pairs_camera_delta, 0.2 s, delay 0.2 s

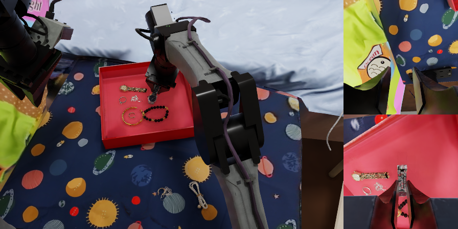R -41 -73 863, -14 21 97, 92 38 5, 12. L -286 -38 632, 0 45 89, 89 40 -20, 35. Camera 708, 0 -55 -83

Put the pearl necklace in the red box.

R: position x=-3 y=-12 z=+3 rotation rx=+2.7 ry=-1.7 rz=-0.8 grip=+13 | L: position x=+0 y=+0 z=+0 grip=+1
